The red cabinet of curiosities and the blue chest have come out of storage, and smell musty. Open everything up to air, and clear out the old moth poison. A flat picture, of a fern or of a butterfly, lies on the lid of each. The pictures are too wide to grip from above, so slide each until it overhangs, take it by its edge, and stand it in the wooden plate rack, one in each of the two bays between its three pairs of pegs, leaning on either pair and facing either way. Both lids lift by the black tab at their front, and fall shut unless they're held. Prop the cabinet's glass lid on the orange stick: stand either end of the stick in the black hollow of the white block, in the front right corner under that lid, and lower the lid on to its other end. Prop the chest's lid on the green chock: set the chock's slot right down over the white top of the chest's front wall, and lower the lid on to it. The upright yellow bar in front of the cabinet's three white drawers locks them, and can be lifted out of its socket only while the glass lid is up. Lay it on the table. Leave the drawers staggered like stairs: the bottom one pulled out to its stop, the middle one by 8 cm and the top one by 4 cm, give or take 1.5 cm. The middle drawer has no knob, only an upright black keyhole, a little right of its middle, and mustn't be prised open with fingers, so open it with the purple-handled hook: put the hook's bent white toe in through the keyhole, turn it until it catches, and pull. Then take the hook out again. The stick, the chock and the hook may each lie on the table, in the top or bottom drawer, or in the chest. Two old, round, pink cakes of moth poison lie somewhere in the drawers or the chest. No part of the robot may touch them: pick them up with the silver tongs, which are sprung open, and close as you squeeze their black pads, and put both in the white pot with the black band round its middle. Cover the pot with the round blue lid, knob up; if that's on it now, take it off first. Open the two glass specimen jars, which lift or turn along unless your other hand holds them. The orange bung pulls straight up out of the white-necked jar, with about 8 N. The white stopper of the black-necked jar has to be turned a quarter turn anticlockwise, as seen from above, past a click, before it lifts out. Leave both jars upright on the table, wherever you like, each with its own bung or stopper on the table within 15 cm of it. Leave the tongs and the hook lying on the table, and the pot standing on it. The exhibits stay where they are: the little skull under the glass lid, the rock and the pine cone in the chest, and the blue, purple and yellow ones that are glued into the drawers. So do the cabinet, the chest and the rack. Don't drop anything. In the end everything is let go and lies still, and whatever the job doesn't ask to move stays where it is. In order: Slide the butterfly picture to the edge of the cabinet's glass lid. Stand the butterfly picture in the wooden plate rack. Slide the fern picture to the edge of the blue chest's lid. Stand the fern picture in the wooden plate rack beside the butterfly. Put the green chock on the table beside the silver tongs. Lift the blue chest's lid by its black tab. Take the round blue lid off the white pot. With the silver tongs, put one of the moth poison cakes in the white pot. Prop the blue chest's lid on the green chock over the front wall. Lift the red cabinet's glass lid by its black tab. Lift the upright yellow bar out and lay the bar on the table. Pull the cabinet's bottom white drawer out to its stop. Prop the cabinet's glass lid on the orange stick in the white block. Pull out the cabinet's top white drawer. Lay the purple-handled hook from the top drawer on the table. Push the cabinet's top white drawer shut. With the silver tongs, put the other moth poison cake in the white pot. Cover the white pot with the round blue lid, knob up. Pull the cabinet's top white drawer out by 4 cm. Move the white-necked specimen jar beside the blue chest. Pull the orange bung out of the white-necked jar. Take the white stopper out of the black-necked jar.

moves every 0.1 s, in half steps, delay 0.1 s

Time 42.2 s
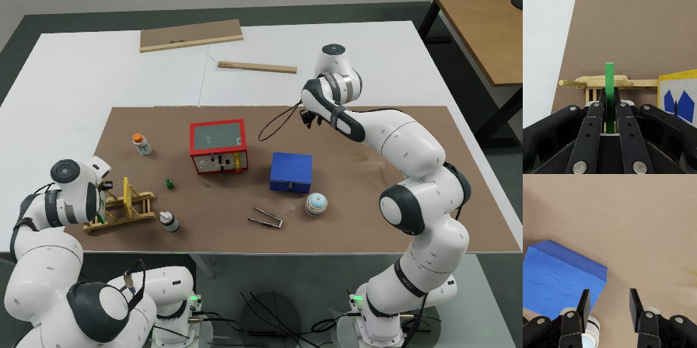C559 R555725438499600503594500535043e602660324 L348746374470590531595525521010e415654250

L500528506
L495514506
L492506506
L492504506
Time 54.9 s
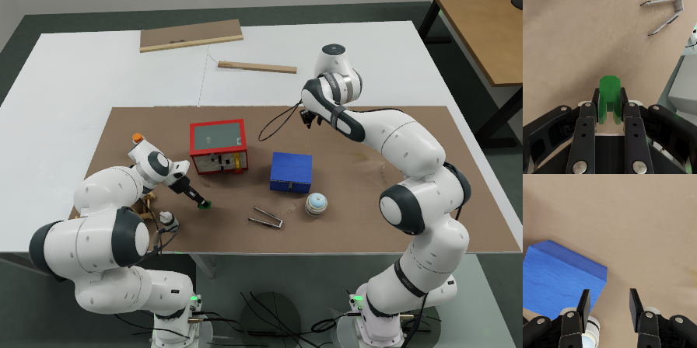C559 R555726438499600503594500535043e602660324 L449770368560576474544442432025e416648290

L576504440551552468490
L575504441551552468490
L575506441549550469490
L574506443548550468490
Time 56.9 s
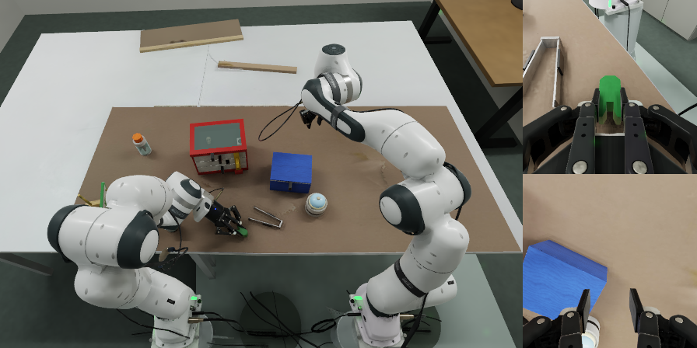C559 R555726438499600503594500535043e602660324 L484779343574555462454500411024e421649296

L499514501505500507490
L499512499
L499508499
L498506496
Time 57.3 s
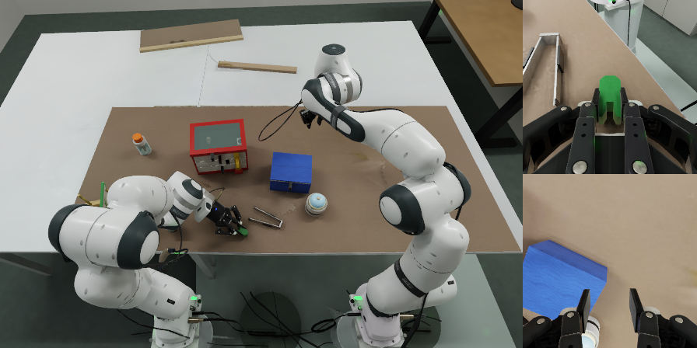C559 R555726438499600503594500535043e602660324 L484780344573558463454501411024e421649296

L498502496
L498502496
hold
hold
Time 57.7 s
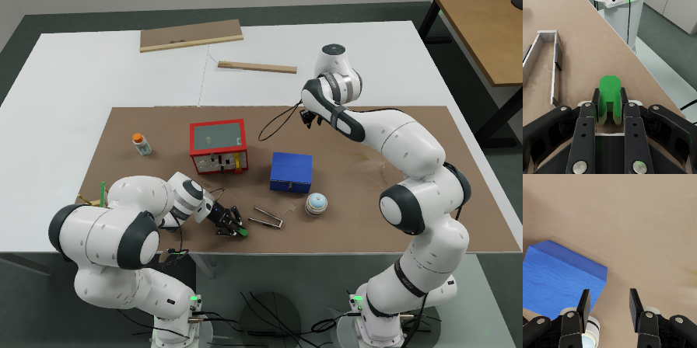C559 R555726438499600503594500535043e602660324 L484781343572558463454501411024e421649296

hold
hold
R522502485501504501500 L500498500499498499517
R544502467503506503500 L500498500499498499517
R578504444504512501500 L500498500500500500517
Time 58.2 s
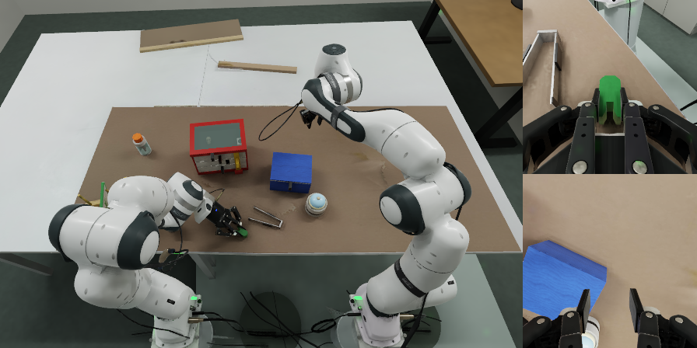C559 R556726438498600503594501534043e603658322 L484781343573558463454500411030e421649296

R605502417504516501500 L500498500500500500511
R624500402503520500500
R635498393503522500500
R640500392503522500500 L489474503
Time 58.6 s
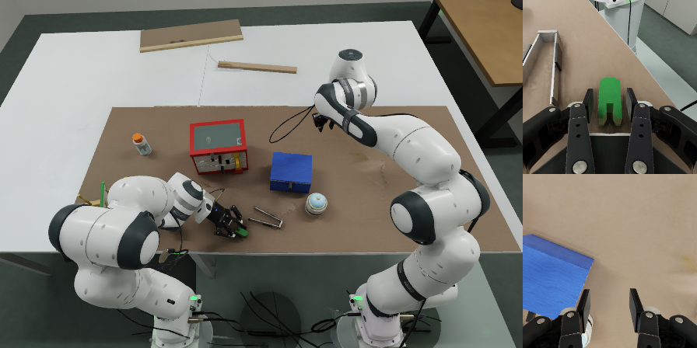C559 R571726431499600504597500525043e607654312 L484781343573558463454500411041e421649295

R640502392504522501500 L481452507
R638504395503522503500 L477430517503504503500
R634506400503522503500 L477412525506510505500
R613506414501518501500 L501420541519522512512
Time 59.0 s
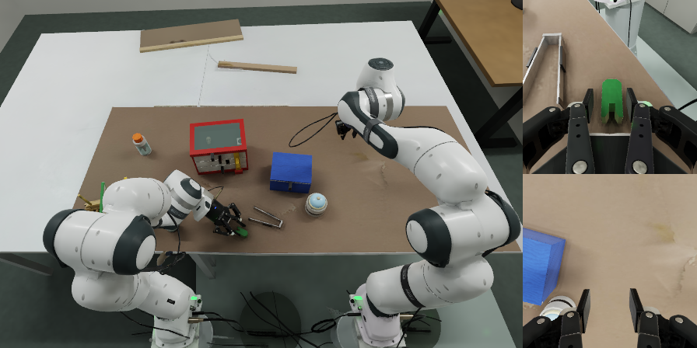C559 R592725420500600504599500514043e610649299 L482776345571560463453502412041e420648291

R594504426501516501500 L525436553529532518512
R561504445500510503500 L548452557538540524512
R540504458500508503500 L564468561542544528500
R525502469 L571476564544546529500
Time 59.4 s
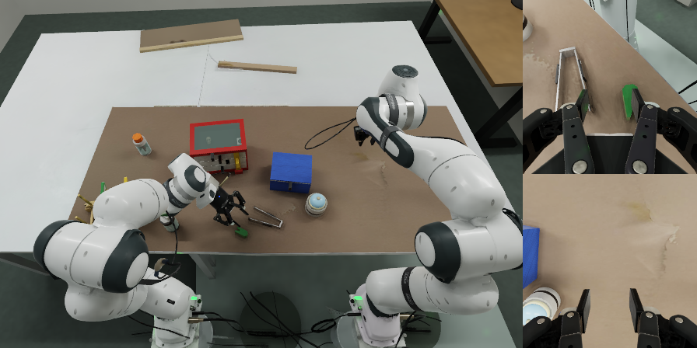C559 R604725413501600504600499507043e612648291 L488767353559572465439512422053e419648285

R520502475 L574478567545548530500
R514502478 L579480571545548530500
R512502478 L582484574547548532500
R509502478 L585486576547548532500
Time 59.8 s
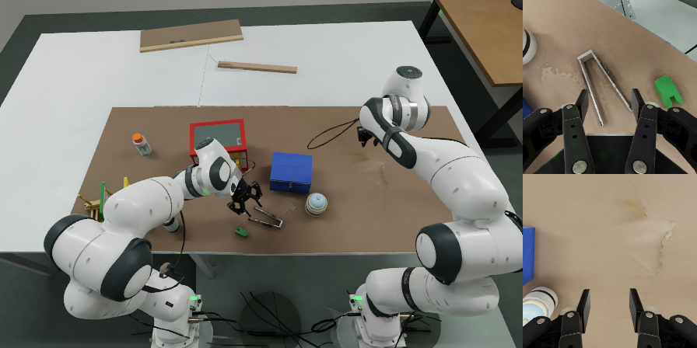C559 R606725413501600504600499505043e612648289 L501761362538589476418520447053e424648287

R507502477 L587486576547548532500
R505502480 L589486578547548529500
R502500486 L589486578547548529500
R500500492 L589486578548548530500
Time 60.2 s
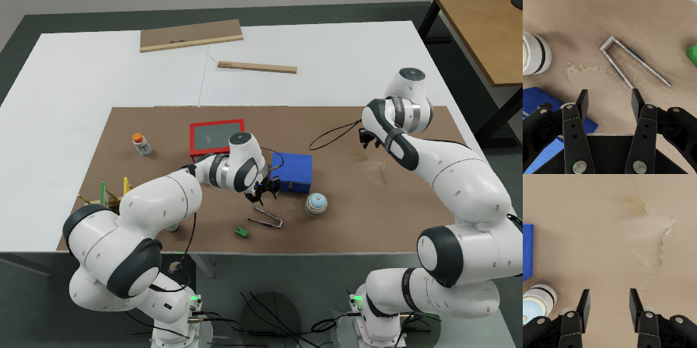C559 R607725410500600504600500505043e612648288 L513757370522597491406519471053e428648290

L590486579547548532500
R497502503 L587490576545546530500
R496502504 L583494578544544529500
R497500506 L563514568534534522500
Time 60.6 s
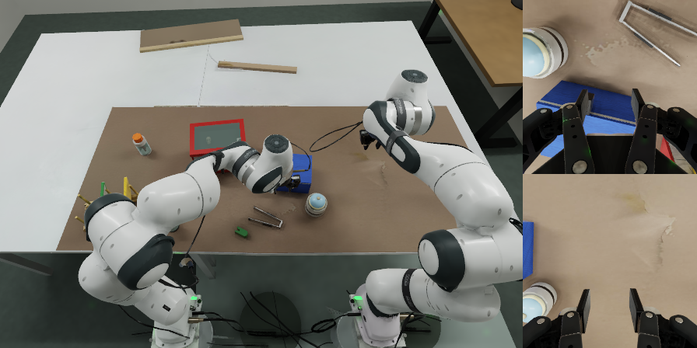C559 R607725410499600504600500505043e612648286 L526753378508599514400509498053e434650296

R497500506 L544530559525524517500
R499500504 L524544551516514512500
R499500504 L511550545510510509500
R499500504 L505554539507506507500
